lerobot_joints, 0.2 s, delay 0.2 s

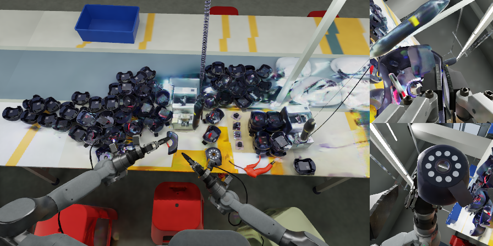R joints -45 52 -31 98 112 12 -35, 463 63 168, 59 73 34, 42 8 -90, 100. L joints -17 -21 86 -97 -135 4 52, 506 121 228, 45 -89 12, -42 -9 90, 5. Camera 64 43 1148, 49 1 -87, 3 -100 0
{"right_j1.pos": -44.6, "right_j2.pos": 51.7, "right_j3.pos": -31.2, "right_j4.pos": 97.6, "right_j5.pos": 111.6, "right_j6.pos": 12.3, "right_j7.pos": -35.5, "right_grip.pos": 100, "left_j1.pos": -17.2, "left_j2.pos": -21.5, "left_j3.pos": 85.9, "left_j4.pos": -97.0, "left_j5.pos": -135.5, "left_j6.pos": 4.5, "left_j7.pos": 51.9, "left_grip.pos": 5}

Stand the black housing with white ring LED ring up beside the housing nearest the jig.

{"right_j1.pos": -44.4, "right_j2.pos": 51.9, "right_j3.pos": -31.1, "right_j4.pos": 97.5, "right_j5.pos": 111.5, "right_j6.pos": 12.1, "right_j7.pos": -35.3, "right_grip.pos": 99, "left_j1.pos": -17.5, "left_j2.pos": -21.3, "left_j3.pos": 85.7, "left_j4.pos": -97.4, "left_j5.pos": -135.5, "left_j6.pos": 4.4, "left_j7.pos": 51.7, "left_grip.pos": 0}
